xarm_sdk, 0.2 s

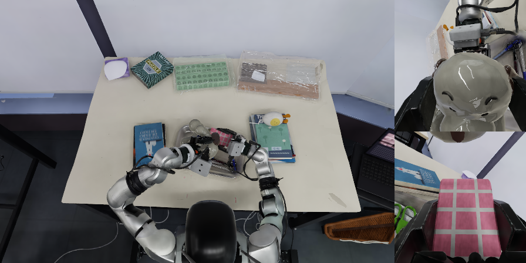R 396 -25 182, 46 89 -2, 72 -35 59, 50. L 301 5 285, 42 -73 -55, -57 26 -78, 62. Camera -29 23 1052, 45 3 -89, 2 -100 -2
right.set_servo_cartesian([396.0, -24.8, 182.1, 92.4, -53.7, 151.0])
right.set_gripper_position(522)
left.set_servo_cartesian([301.0, 5.1, 284.9, -125.1, -17.7, -138.0])
left.set_gripper_position(657)

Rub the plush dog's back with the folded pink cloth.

right.set_servo_cartesian([394.1, -24.4, 189.3, 91.0, -53.0, 152.5])
right.set_gripper_position(74)
left.set_servo_cartesian([302.8, 7.7, 285.1, -124.9, -17.9, -137.2])
left.set_gripper_position(241)
